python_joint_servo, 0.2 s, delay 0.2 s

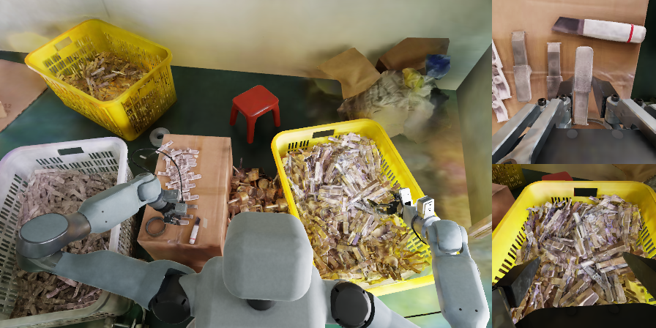R joints -134 27 104 113 64 -33 -32, 425 -455 199, 76 30 -58, 38 -93 1, 101. L joints 92 21 -36 -112 -34 18 53, 347 336 37, 1 -19 -98, -100 -4 0, 22. Camera -145 26 1205, 57 3 -82, 5 -100 0
right.servo_j([-2.335, 0.479, 1.811, 1.973, 1.115, -0.582, -0.562])
right.gripper.move(0.101)
left.servo_j([1.611, 0.362, -0.621, -1.952, -0.591, 0.318, 0.919])
left.gripper.move(0.022)

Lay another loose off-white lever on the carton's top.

left.servo_j([1.701, 0.379, -0.667, -1.941, -0.607, 0.318, 0.874])
left.gripper.move(0.000)
